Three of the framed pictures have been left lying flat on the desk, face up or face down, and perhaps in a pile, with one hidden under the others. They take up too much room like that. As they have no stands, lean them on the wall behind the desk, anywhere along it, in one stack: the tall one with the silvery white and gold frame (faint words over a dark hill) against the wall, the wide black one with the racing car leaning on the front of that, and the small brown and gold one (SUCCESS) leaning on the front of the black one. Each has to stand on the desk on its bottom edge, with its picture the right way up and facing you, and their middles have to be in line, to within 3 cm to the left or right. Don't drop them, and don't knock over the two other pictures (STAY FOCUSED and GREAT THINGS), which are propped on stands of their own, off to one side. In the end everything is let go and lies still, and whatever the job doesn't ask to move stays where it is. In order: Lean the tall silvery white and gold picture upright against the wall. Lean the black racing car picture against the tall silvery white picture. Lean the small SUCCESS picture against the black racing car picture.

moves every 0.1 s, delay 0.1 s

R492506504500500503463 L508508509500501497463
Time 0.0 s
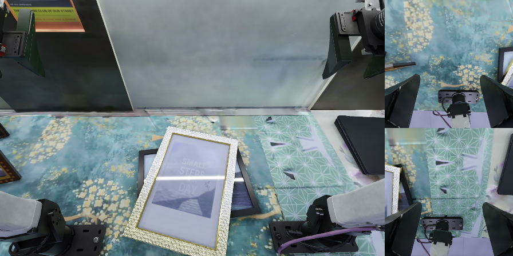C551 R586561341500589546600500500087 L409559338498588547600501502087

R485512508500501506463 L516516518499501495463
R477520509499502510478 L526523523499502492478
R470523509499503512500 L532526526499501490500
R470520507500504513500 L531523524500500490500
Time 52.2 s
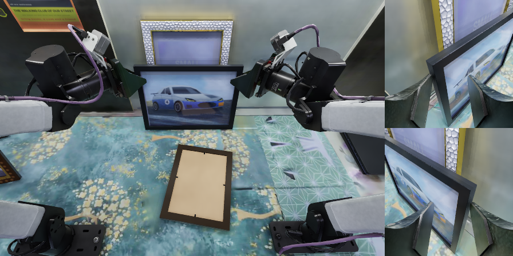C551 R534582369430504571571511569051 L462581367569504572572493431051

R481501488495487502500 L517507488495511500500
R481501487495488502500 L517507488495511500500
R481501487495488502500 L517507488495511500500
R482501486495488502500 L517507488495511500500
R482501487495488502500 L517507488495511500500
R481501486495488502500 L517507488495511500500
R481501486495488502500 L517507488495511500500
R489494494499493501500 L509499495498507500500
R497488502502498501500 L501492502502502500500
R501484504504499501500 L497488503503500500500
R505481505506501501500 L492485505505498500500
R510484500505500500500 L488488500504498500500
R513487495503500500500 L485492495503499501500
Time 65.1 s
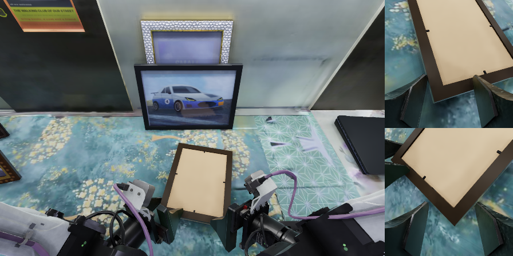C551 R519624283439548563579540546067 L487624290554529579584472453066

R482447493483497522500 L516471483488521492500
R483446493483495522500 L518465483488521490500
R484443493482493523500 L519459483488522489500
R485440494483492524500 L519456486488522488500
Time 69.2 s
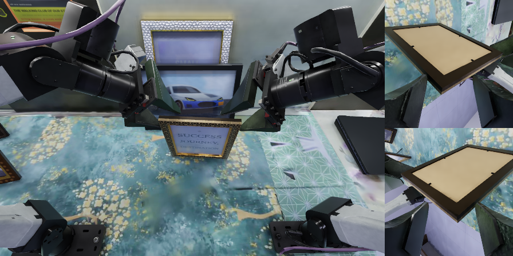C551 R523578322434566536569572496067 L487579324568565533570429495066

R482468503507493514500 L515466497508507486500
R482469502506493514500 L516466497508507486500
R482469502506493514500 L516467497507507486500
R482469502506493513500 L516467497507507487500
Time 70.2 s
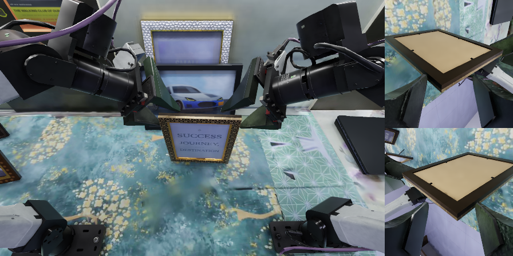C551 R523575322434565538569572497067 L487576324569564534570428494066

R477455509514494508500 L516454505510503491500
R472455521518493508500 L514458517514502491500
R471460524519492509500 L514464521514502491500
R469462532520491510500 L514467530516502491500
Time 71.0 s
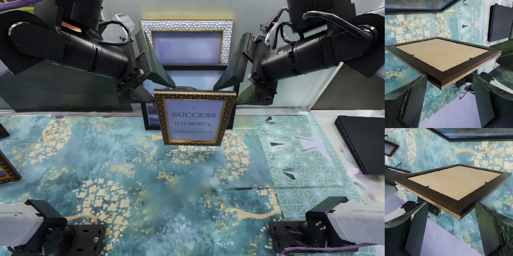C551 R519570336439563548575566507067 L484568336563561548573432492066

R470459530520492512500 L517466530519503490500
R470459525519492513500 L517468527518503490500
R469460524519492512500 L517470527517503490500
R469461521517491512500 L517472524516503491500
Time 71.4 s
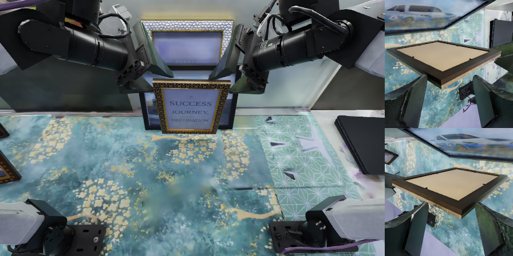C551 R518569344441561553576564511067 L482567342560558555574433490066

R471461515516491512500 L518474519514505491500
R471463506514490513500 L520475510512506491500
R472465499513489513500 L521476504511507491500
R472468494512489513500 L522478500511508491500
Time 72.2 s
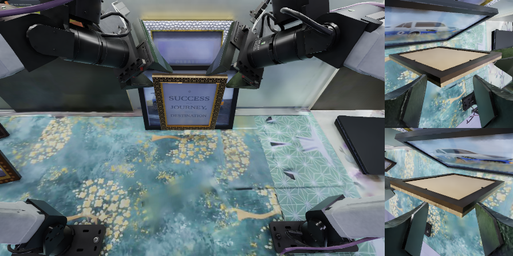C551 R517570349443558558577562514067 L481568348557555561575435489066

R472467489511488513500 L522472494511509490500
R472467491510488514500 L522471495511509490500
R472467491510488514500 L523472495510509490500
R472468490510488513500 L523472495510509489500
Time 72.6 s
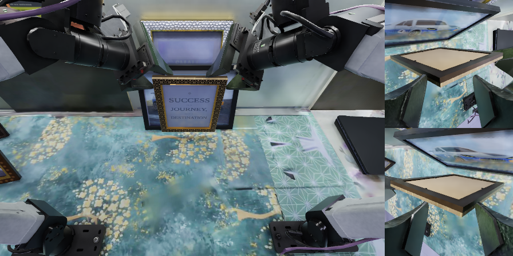C551 R517570349443558558578562514067 L481569347556556561576436489066

R472468490510488513500 L523472495510510489500
R472467490510488513500 L523472495510510489500
R472467490510487514500 L523472494510510489500
R472467490509487514500 L523472494510510489500
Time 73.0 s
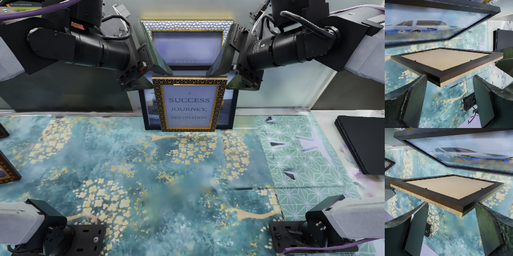C551 R517570349443558559578561514067 L481569347556556561576436489066

R472467495513488512500 L522468498515508490500
R472467501517490510500 L522465502519507492500
R472474500518490510500 L522472502519507492500
R471482498517489510500 L523480501517507492500
R475492495514490509500 L520493499514507493500
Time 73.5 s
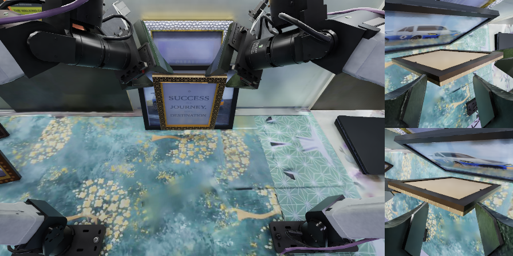C551 R516571350445556562579559517067 L481569348554553565577438486066

R478497494512491507500 L517499499512506495500
R479501499510491505500 L514504504510506497500
R479504505509492503500 L512508510509505500500
R481500505507492503500 L513503510508505499500
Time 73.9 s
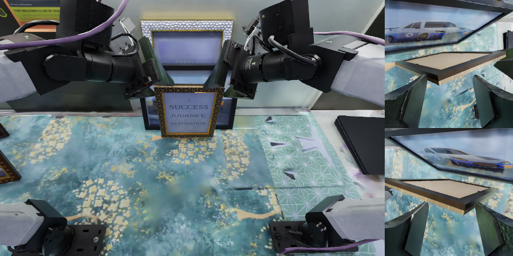C551 R516579350446556563581556520067 L481576348553554566579441485066

R481493514507493504500 L514493519509506497500
R481486522508493505500 L516483527509507495500
R481486526507492505500 L517482533509507495500
R480487525506491505500 L518483532509508495500
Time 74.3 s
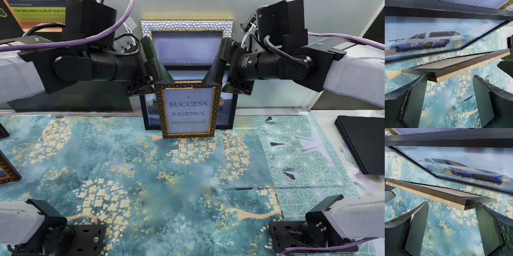C551 R515579356447553566581554522067 L481577353550553568581444484066

R480487516505490506500 L518483522509508495500
R481488512505490505500 L518485517508508495500
R481489510505491505500 L518486515508508495500
R481490511505491505500 L518487517508508495500
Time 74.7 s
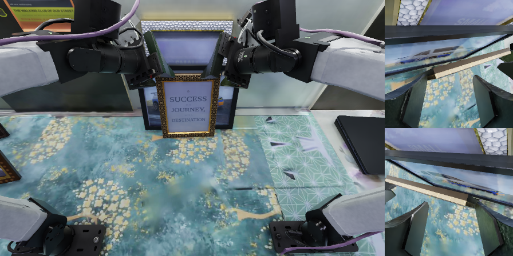C551 R515579362448552567582552523067 L481578360549552570582445483066

R482490510504492505500 L518488515507508495500
R482491506503492505500 L519490511506508495500
R482492503502492505500 L519492506505508496500
R483493501502493505500 L519494504504507496500
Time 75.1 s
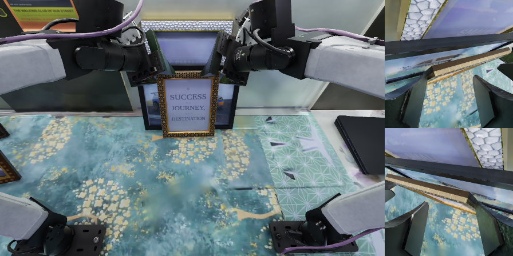C551 R515580366449552568583551523067 L481578364548551571582446483066

R483495500502493505500 L519497503503507497500
R483495500501494505500 L519499503503507497500
R483495499501493505500 L519498502503507497500
R483495498501493505500 L518498501502507497500
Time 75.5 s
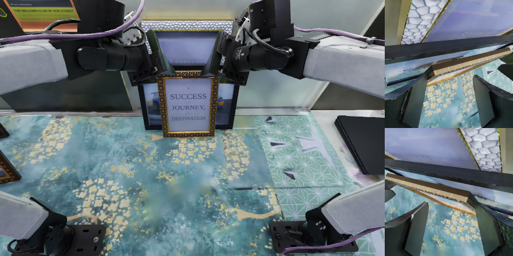C551 R515580367449552569583551523067 L481579365548551571583447482066

R483495498501493505500 L518497500502507496500
R483495498501493505500 L518497499502507496500
R483494498501493505500 L518497499502507496500
R483495497501493505500 L518497499502507496500
R482495497501493505500 L518497499502507496500
R482495497501493505500 L518497499502507496500
R482494497501492505500 L517497498502507497500
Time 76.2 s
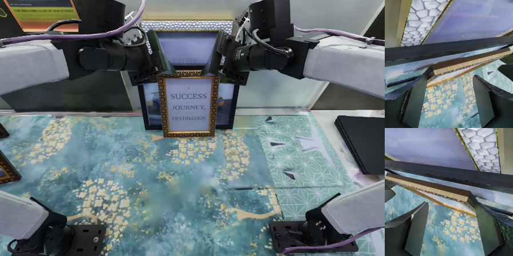C551 R515580367450552569583550523067 L481579366548550572583447482066

R482494497501492505500 L517497497501507497500
R481494496501492505500 L516497497501507497500
R488493501502494504500 L509495502503504498500
R494492505503497502500 L502493506504501500500
R498493505503498501500 L496493506505500501500
R503494504503499501500 L491494505505499502500
R508497499502498500500 L486496500504499502500
R512500492501497500500 L480499495502500502500
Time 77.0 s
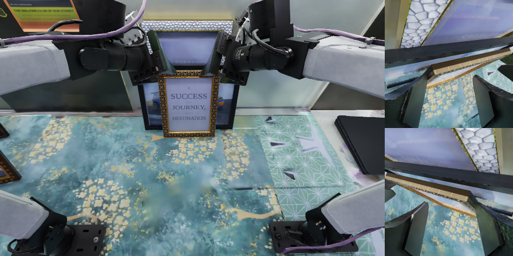C551 R515581367450552569584550522067 L481579366548550572583447481066

R517503482499497499500 L478503483500500503500
R518505471497496499500 L475504475499500504500
R518500462498496499500 L474501464499500504500
R519497457499496500500 L472500457499500504500
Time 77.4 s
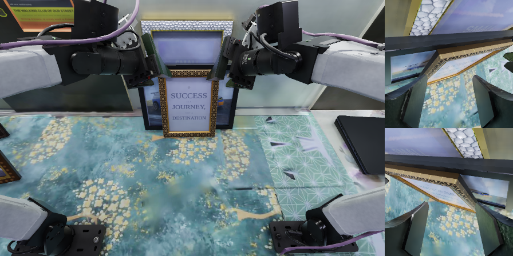C551 R520582363451554569584550521067 L478579362548550572583447481066

R516497464499496500500 L475502463498499504500
R516497465499496500500 L477502464498499504500
R514499467498496499500 L479505467497499504500
R514502466498496499500 L478509466496499505500
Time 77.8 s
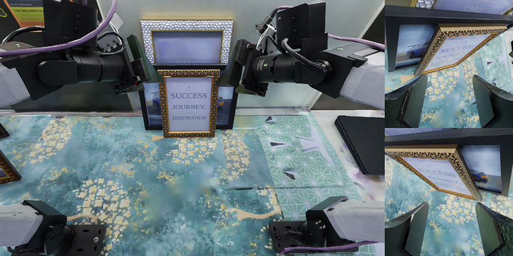C551 R525579353451553569584550521067 L473576352549549572582447480066

R510502474498496499500 L481508474497499505500
R508501478499497499500 L484507477497499504500
R506502480498497499500 L486509480497498505500
R506502480 L486509480497498505500
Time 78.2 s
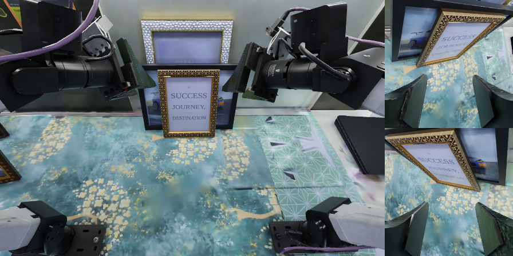C551 R528577346451553569584550522067 L470574345549549572582447480066

R505501482499498500500 L487508481498498504500
R504502485 L487509485498497504500
R504499486500499500500 L488507486499497504500
R504495487501500501500 L489505486499497503500
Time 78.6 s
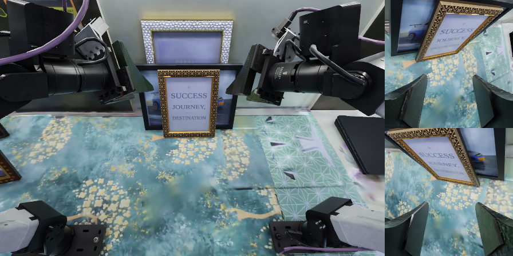C551 R530576343450553569584550522067 L469574341550549571582447479066

R502496489 L488505489499497503500
R501498491 L488507493499496504500
R500503494 L488510495498496504500
R500505495 L488511496498496504500
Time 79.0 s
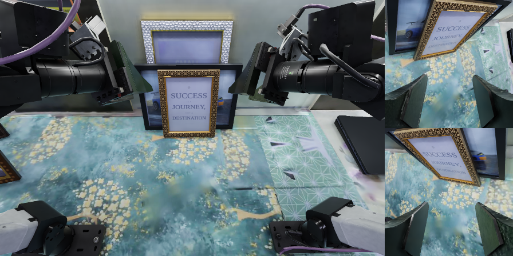C551 R530574341450550570583551523067 L470572339552547571581446477066

R500504496 L488511497498496504500
R500504496 L488511497498496504500
R500504496 L488510497498496504500
R500504496 L488510497498496504500
R500504496 L488510497498496504500
R500504496 L488510497498496504500
R500503497 L488510497498496504500
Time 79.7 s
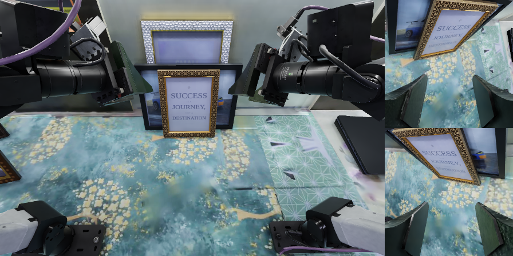C551 R530574341450551570583551523067 L470572339552548571581446477066

L490509497498496504500
L493505498499497503500
L496503500
L496502501
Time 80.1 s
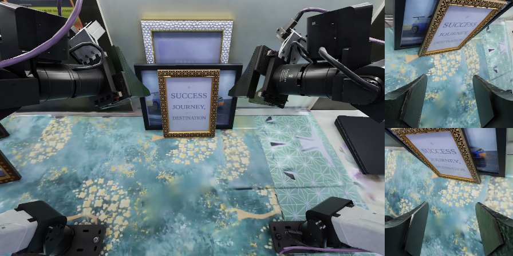C551 R530575340450552569583551523067 L467574338548550572583448480066

L497501501
L498501500
hold
L498501500
L498501501
L498501501
L498501500
L498501500
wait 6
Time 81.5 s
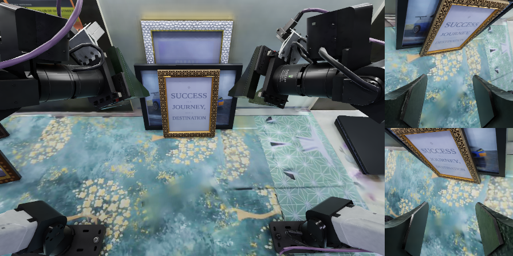C551 R530575340450552569583551523067 L467575338547551572584449481066

hold
hold
hold
hold
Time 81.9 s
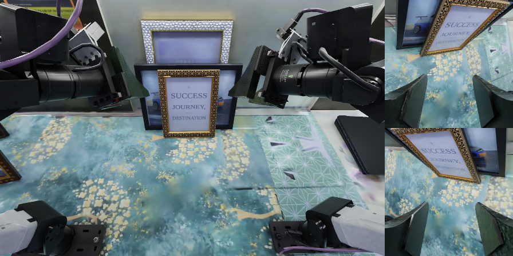C551 R530575340450552569583551523067 L467575338547551572584449481066

hold
hold
hold
hold
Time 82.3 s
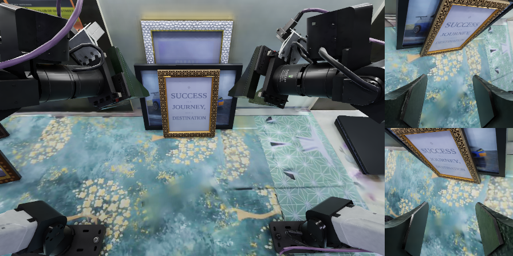C551 R530575340450552569583551523067 L467575338547551572584449481066

done
